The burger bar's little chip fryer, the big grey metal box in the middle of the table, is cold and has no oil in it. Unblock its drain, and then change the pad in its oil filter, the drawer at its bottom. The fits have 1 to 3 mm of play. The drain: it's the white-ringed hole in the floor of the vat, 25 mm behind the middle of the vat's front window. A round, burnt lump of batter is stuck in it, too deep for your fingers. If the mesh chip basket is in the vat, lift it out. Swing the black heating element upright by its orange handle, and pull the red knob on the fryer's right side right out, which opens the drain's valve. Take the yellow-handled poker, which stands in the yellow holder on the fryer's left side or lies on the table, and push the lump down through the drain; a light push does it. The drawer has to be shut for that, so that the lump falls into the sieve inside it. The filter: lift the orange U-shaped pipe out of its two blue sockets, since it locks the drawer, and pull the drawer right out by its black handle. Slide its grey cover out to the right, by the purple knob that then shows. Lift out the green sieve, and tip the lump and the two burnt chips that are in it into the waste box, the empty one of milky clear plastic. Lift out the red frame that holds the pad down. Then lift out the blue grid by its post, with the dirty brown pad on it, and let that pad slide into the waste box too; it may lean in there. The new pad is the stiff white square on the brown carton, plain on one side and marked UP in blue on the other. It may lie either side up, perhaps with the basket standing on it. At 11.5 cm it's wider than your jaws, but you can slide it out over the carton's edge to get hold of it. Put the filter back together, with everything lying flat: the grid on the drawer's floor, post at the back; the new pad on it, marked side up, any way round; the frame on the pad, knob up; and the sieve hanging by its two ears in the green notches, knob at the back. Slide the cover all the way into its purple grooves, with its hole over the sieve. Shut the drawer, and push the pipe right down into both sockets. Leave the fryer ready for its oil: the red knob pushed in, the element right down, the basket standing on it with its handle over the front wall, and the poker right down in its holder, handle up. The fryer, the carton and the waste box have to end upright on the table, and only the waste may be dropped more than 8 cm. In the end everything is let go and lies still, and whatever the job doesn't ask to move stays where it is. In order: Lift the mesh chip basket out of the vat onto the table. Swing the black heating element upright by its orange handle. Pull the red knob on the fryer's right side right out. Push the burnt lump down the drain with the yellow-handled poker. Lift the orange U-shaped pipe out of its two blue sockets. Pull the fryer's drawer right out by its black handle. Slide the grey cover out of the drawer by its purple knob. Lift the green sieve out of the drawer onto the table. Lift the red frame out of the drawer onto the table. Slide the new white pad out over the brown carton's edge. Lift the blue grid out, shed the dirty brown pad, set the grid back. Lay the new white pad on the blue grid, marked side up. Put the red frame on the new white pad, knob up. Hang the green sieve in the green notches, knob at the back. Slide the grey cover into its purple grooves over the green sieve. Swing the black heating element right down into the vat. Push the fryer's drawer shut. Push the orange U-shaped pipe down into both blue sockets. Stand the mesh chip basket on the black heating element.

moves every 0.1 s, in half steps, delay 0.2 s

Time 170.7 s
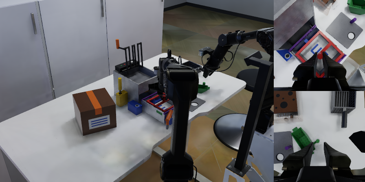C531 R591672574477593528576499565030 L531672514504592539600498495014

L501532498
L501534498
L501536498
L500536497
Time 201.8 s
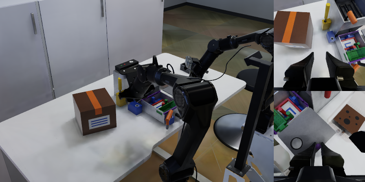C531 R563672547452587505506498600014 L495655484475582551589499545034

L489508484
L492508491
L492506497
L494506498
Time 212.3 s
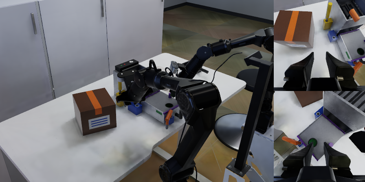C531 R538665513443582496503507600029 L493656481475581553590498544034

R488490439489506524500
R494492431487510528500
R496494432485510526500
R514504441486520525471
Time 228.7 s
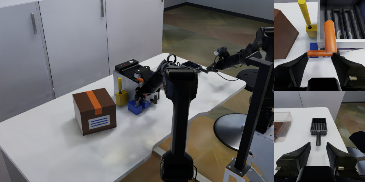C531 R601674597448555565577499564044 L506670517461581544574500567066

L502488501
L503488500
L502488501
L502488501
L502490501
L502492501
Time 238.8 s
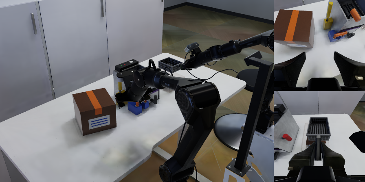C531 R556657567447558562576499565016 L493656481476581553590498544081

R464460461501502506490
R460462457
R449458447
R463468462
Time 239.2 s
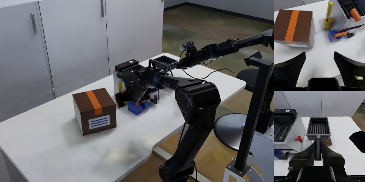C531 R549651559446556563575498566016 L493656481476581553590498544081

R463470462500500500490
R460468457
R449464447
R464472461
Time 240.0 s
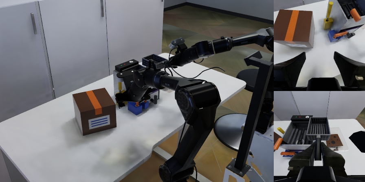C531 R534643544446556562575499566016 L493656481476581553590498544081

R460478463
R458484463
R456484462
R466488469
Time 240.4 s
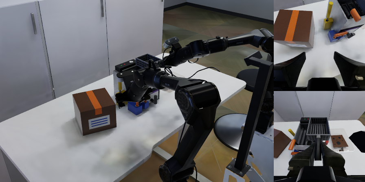C531 R527639536445556562574499567016 L493656481476581553590498544081

R472496477
R478504486
R481508488
R483506492
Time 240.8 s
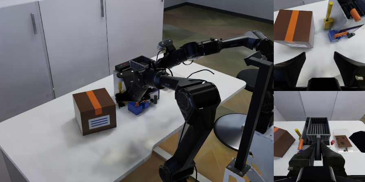C531 R521640530445557562574498567016 L493656481476581553590498544081

R485500494
R490494497
R492496501
R496498502
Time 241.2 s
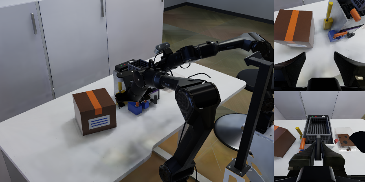C531 R518643529446558561574499567016 L493656481476581553590498544081

R496504502
R498504503
hold
hold
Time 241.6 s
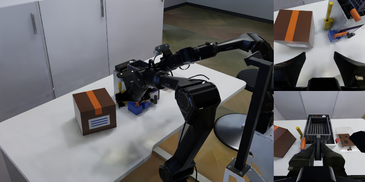C531 R518644529446557562575499566016 L493656481476581553590498544081

R497494500
R497494500
R498494499
R500496500
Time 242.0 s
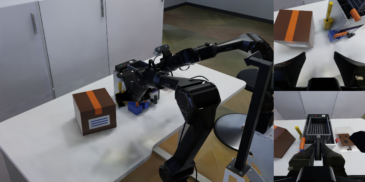C531 R518645529446557562575498566016 L493656481476581553590498544081

hold
hold
hold
R500496500
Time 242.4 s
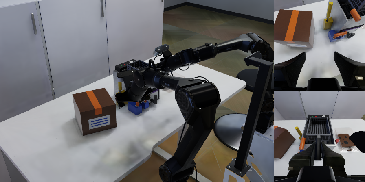C531 R517644529446556563575498566016 L493656481476581553590498544081

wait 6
R499496502499500504490
R496496502
R496498502
hold
hold
hold
hold
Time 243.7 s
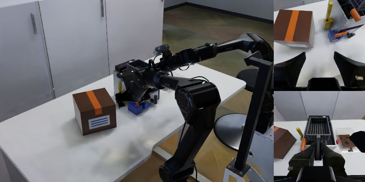C531 R517644529444555562575500567016 L493656481476581553590498544081

hold
R502508501
R502514501
R502514501
R500514500
R499518502
R499518502
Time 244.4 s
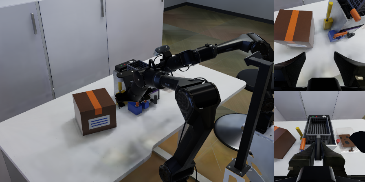C531 R517645529444555562575500567016 L493656481476581553590498544081

R500520500
R499522502
R499522502
R499524502
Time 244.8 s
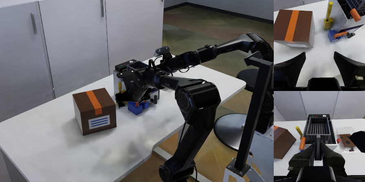C531 R517646529444555562575501567016 L493656481476581553590498544081

R499528502
R499526502
R499528502
R499528502
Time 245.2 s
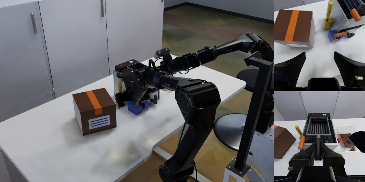C531 R517648529444554562574501567016 L493656481476581553590498544081

R500526500
R500526500
R500528500
R500524500
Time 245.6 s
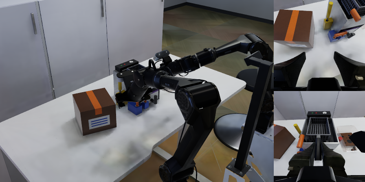C531 R517651529444554562575501567016 L493656481476581553590498544081

R500520500
R500514500
R500512500
R500512500
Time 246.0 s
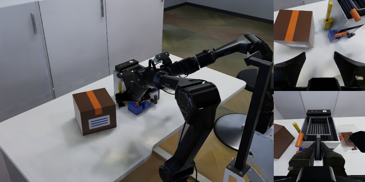C531 R517652529444554562575501567016 L493656481476581553590498544081

R500512500
R500510500
R500508500
hold
hold
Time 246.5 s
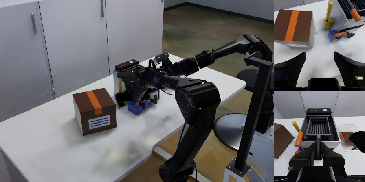C531 R517654529444555562575500567016 L493656481476581553590498544081

hold
R500502500502500501530
R500502500502500501530
R500502500500500500522
hold
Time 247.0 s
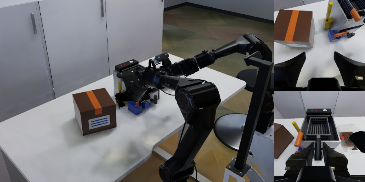C531 R517654529444554563575500567032 L493656481476581553590498544081

hold
hold
hold
R514484485
R526466472
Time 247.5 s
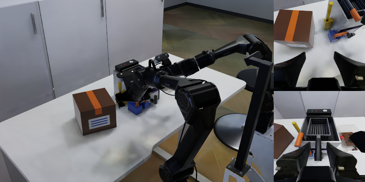C531 R517654529444554563574500567044 L493656481476581553590498544081

R539446462
R547430460
R548434466
R544440471
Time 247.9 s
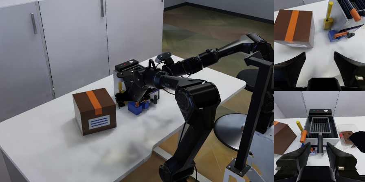C531 R520650524443555561574501568044 L493656481476581553590498544081

R534448478
R528454483
R518466493
R513476500
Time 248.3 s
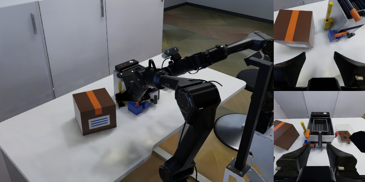C531 R525642518444555562574500568044 L493656481476581553590498544081

R508482503
R506484505
R506484505
R506484505
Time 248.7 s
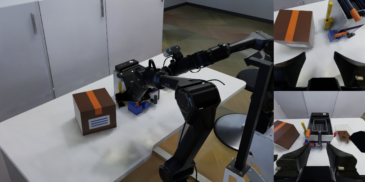C531 R526641517444555562574500567044 L493656481476581553590498544081

R505486504
R503490502
R502496501
hold
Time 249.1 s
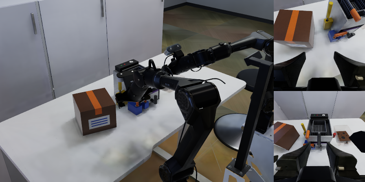C531 R527639518444554562574500567044 L493656481476581553590498544081

hold
hold
hold
hold
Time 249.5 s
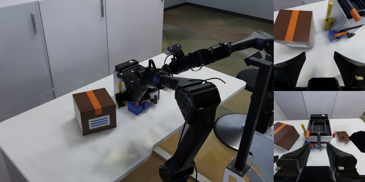C531 R527638518444554562575500567044 L493656481476581553590498544081

hold
hold
hold
hold
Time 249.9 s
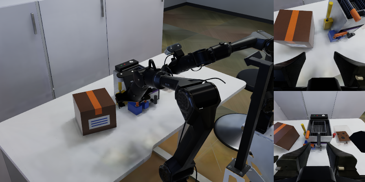C531 R527638518444554562575500567044 L493656481476581553590498544081

hold
hold
hold
hold
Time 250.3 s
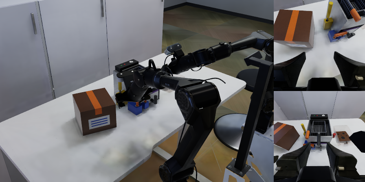C531 R527638518444554562575500567044 L493656481476581553590498544081

done
